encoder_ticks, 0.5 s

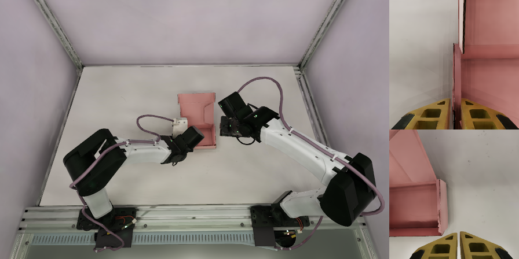R joints 36 80 62 -46 12 37, 290 -135 149, 47 9 -88, -3 -99 -12, 0. L joints -53 104 53 -10 -34 -45, 307 50 38, 69 2 -73, 1 -100 -1, 6. Camera -112 -3 852, 49 -1 -87, -1 -100 0
2461,2959,2755,1530,2188,2467,0,1444,3228,2651,1932,1658,1539,6

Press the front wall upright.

2487,2815,2468,1827,2046,2572,0,1444,3228,2651,1931,1659,1539,4
